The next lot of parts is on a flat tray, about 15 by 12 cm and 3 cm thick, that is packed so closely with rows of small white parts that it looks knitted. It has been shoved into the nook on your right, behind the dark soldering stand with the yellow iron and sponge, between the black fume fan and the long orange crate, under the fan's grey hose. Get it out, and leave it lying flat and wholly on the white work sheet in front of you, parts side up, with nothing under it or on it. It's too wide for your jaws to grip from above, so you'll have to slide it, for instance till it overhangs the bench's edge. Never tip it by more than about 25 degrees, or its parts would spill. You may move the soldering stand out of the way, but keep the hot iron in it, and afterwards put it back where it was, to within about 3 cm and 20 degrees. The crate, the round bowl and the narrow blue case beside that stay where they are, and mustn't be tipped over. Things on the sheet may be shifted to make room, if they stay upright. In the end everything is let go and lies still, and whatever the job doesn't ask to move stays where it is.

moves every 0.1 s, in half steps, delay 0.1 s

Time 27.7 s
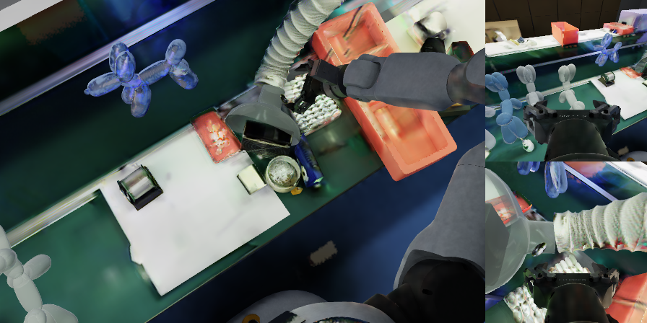C570 R529801409452580535530477593098e608671342 L385734237484558580598500520102e466701119

R512504501
R512502504
R517502504
R515502503
R510504502
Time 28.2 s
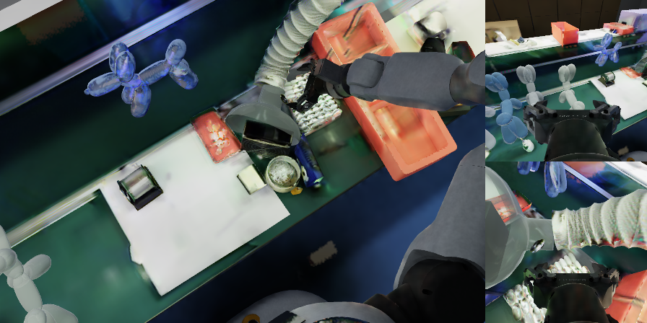C570 R530801409451580535530478593098e609671342 L385734237484558580598500520102e466701119

R509504501
R509504501
R509504501
R509504501
R509504501
R509504501
R507504500
R507504500
R510504502
R517504504
R510492502
R502480501
R498472503498510503494
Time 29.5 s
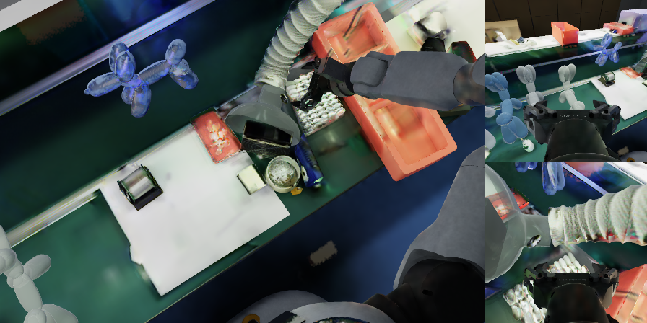C570 R533800410452580535530477593098e610671341 L385734237484558580598500520102e466701119

R495466507494520508494
R494476513493526510485
R490486518493530510488
R491496516491532509481
R492500514491532509487
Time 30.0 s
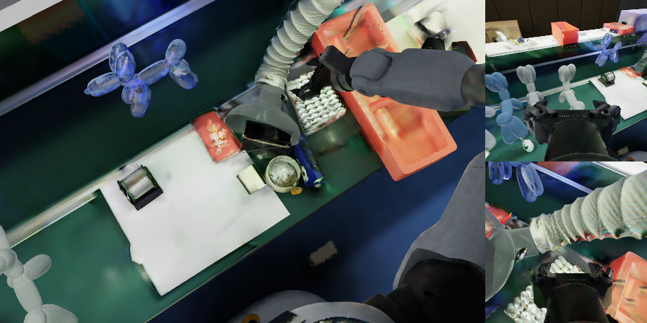C570 R535796414456580541549483585084e613670339 L385734237484558580598500520102e466701119

R491502516491530509483
R491506516490528510488
R492506519491528509484e497520505
R493506520493530507489
R488516521490528508488
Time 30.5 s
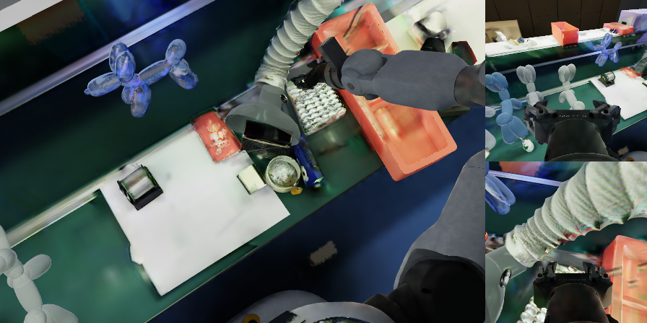C570 R536798420465581547575494566057e611674341 L385734237484558580598500520102e466701119

R486530524488524504493
R485534518490514498500
R485534511491506496500
R495520494489504495500
R503504482489504495500
